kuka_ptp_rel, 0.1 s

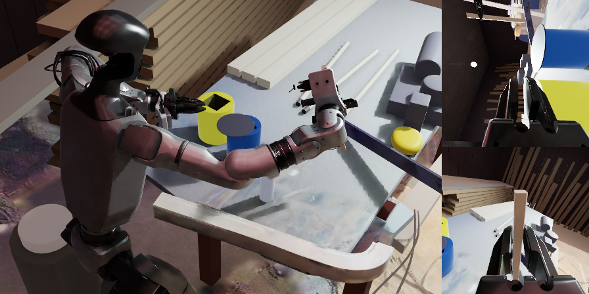R joints -62 -71 9 46 51 -2 68, 399 -271 303, 76 65 -2, 62 -72 31, 11. L joints -72 78 -94 -42 17 23 29, 275 20 150, 65 -76 -1, -2 0 -100, 8. Camera -428 -830 957, 51 56 -65, 74 -67 0

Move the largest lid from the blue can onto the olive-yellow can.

R: GRIP(0.0)
L: PTP_REL {A1 0.19, A2 -0.26, A3 -0.11, A4 0.15, A5 0.09, A6 0.16, A7 0.16}
L: GRIP(9.4)
